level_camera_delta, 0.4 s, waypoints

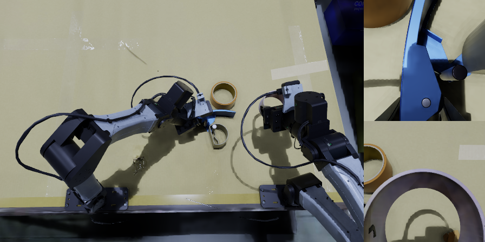R 270 744 304, -15 69 70, 98 0 21, 81. L 32 864 305, 54 82 17, 32 -2 -95, 31. Camera 892, -1 94 33, 100 2 0

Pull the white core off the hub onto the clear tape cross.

R531518538498506499460 L505490502502501497499
